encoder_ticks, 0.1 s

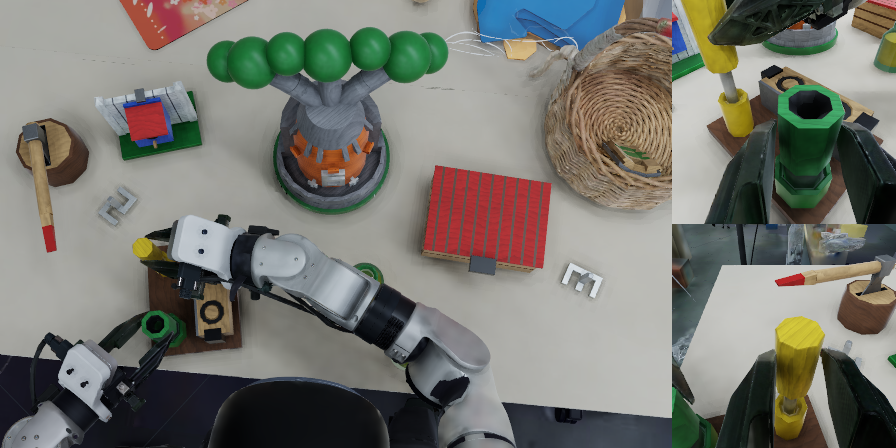R joints -62 -5 51 16 35 21 23, 249 203 108, 7 96 -26, 100 -8 -1, 23. L joints 37 25 29 -27 -30 -2 -52, 167 194 79, 80 -55 -25, -57 -82 1, 30. Camera 96 -14 917, 24 2 -97, 7 -100 0
1342,1997,2625,2229,2447,2283,2312,23,2467,2338,2375,1738,1701,2021,1451,30

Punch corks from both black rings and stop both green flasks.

1307,1982,2592,2155,2488,2375,2283,8,2492,2360,2411,1679,1660,2070,1468,17
